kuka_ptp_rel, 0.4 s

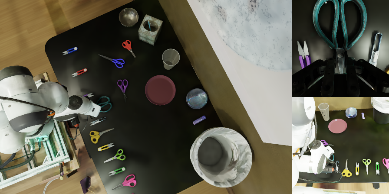R joints 0 26 -1 -168 2 195 -4, 289 -11 17, 1 0 -100, -1 -100 0, 20. Camera 559 -240 1414, 4 12 -99, 93 -37 -1

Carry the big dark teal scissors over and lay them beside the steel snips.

PTP_REL {A1 -0.03, A2 -0.01, A3 0.06, A4 -0.08, A5 0.06, A6 0.14, A7 0.01}
GRIP(34.9)
